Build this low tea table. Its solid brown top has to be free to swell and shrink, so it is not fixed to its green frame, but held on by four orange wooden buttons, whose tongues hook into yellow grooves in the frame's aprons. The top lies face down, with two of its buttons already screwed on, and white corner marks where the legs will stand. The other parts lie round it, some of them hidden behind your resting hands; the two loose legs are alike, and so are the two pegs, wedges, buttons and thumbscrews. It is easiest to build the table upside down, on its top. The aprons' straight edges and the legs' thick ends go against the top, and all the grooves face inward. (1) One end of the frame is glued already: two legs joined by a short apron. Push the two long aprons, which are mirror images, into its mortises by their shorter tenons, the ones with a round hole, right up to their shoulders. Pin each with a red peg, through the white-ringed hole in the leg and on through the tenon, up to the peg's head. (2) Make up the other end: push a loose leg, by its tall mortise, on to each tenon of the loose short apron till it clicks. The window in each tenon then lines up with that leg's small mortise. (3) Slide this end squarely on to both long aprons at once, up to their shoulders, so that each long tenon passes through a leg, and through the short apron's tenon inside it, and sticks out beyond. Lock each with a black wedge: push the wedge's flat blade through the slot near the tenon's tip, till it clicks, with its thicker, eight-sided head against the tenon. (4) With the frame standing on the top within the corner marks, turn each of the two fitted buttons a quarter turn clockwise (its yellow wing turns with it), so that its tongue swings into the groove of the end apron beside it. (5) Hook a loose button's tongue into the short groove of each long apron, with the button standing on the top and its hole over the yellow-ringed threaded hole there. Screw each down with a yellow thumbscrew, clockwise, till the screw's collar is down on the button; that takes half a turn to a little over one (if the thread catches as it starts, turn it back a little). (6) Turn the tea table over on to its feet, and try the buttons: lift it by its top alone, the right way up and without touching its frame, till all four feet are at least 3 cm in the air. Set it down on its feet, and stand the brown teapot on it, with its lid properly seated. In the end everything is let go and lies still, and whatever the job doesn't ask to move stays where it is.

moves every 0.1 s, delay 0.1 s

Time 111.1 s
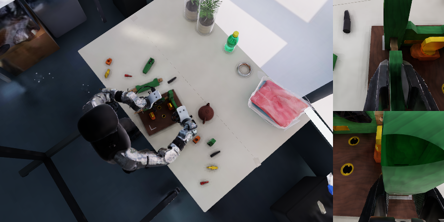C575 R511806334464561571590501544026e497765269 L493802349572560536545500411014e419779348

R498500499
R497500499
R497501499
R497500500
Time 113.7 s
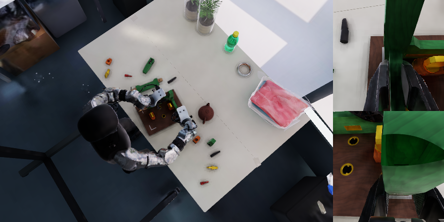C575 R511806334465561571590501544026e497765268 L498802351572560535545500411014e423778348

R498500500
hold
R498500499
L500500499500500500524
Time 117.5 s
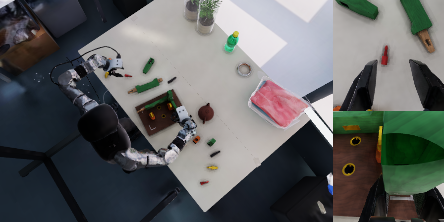C575 R510806334463560571589501546026e497765269 L436793386560580498495502400043e381744352

L488539506499507511500
L491531498498503508500
L489519500499500506500
L489508501500499505500
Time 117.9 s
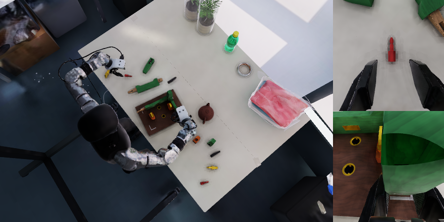C575 R510806334463560571589501546026e497765269 L435801389553584492484501401043e386748356

L493504502500499503500
L493502503
L494501504
L496501503
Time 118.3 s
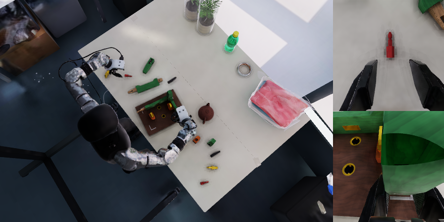C575 R510806334463560571589501546026e497765269 L433803389552585492484500401043e386748356

L497500502
L498500501
hold
hold
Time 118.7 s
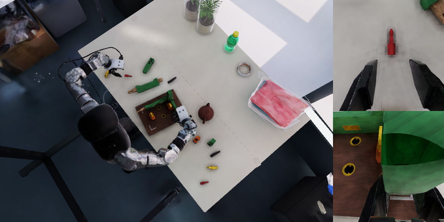C575 R510806334463560571589501546026e497765269 L433803389551586492484500401043e386749356

L503506500
L505512500
L504512500
L502512499
L504510499
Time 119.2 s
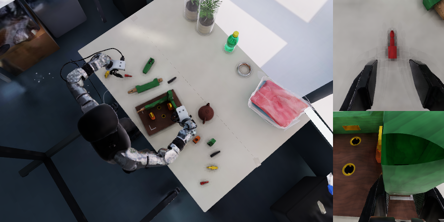C575 R510806334463560571589501546026e497765269 L434805389551586492484500401043e387751356

L506510499
L504509499
L503508498
L504508498
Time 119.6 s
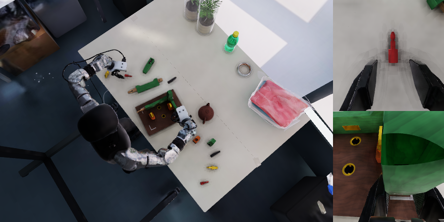C575 R510806334463560571589501546026e497765269 L435808389551586492484500401043e388753356

L505508499
L504506499
L502503499
L501502499
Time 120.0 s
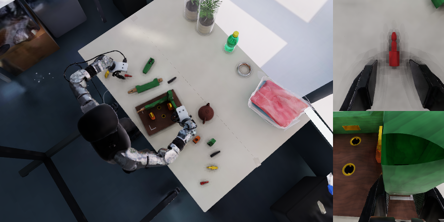C575 R510806334463560571589501546026e497765269 L436810389550586493485500401043e389755356

L502501499
L502501499
L502501499
hold
L501500500500501500460
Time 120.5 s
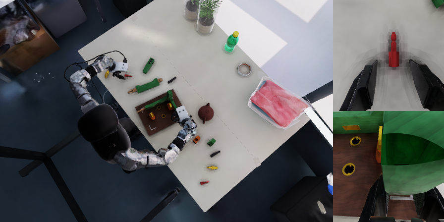C575 R510806334463561571589501546026e497765269 L436811389550586492485500401043e389755356

L500500500500501500460
L500500499500501500472
L500500499500500500489
L500500499500500500489
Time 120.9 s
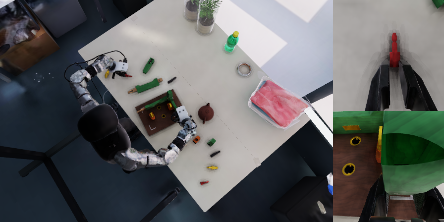C575 R510806334463561571589501546026e497765269 L436811389550586493484501401012e389755356

L500500499500500500489
hold
hold
hold
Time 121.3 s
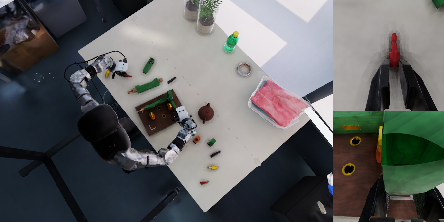C575 R510806334463561571589501546026e497765269 L437811389550586493484501401012e389754356

hold
L500487500
L500473499500501499490
L517467494506510494490
L535467490513518488490
L553475485518524485490
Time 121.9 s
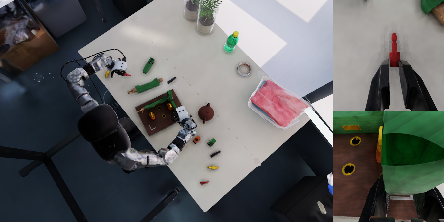C575 R510806334463561571589501546026e497765269 L438804387551586492478504403012e388751356

L560482483520526485490
L564489481520526486490
L561495480520525487490
L560496481520525488490
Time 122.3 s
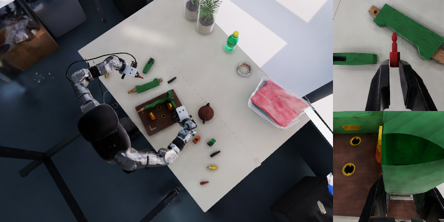C575 R510806334463561571589501546026e497765269 L460797381565576493454531417012e393755358

L559496480520525488490
L556497482520524489490
L552500482519523489490
L544506482517521490490
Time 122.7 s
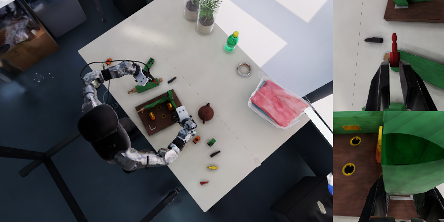C575 R510806334463561571589501546026e497765269 L481795374574567488440556443012e404762360

L536511482516520491490
L523517483511513494490
L515519484506507496490
L509511489503503498490
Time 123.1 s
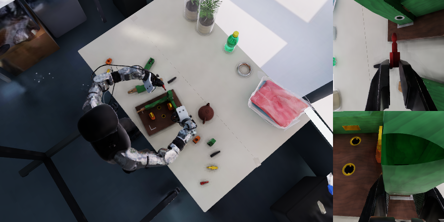C575 R510806334463561571589501546026e497765269 L492800368577562484437569464012e414766359

L506503495
L504497498
L505496497
L505495496
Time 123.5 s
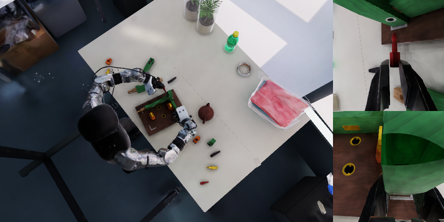C575 R510806334463561571589501546026e497765269 L493803367576563484436569466012e415767359

L505495497
L505495497
L503496498
L502499499
